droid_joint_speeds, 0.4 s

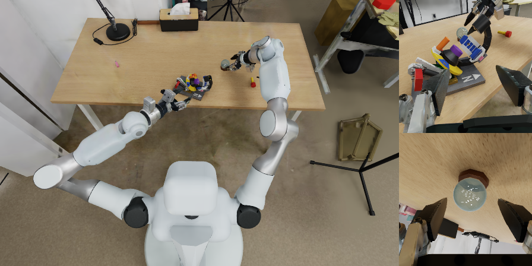R joints -107 -73 50 40 -75 19 65, 745 -182 49, 50 50 -71, -83 51 -23, 66. L joints 111 25 -111 -123 -126 28 -21, 499 36 96, 73 -64 -26, -66 -75 -1, 59. Camera -131 -18 877, 48 -1 -88, 0 -100 1

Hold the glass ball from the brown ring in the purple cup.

[-0.01, 0.00, 0.00, -0.01, 0.00, 0.00, 0.00, 0.32, -0.01, 0.00, 0.01, 0.00, 0.00, 0.00, 0.00, 0.39]
